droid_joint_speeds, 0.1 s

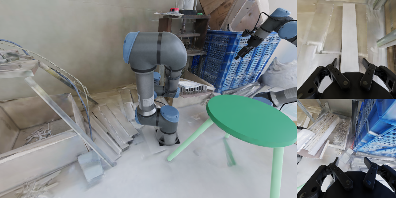R joints -57 -45 -109 -91 85 5, 296 -301 431, 39 15 -91, 43 -90 4, 87. L joints 71 -101 154 -165 -75 -32, 389 384 67, 43 11 -89, 25 -97 0, 88. Camera -537 519 667, 83 -12 -54, -15 -99 0

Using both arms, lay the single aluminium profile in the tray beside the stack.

[0.24, 0.01, 0.03, -0.08, -0.03, 0.15, 0.00, 0.01, 0.04, 0.01, -0.04, 0.00, 0.01, 0.46]
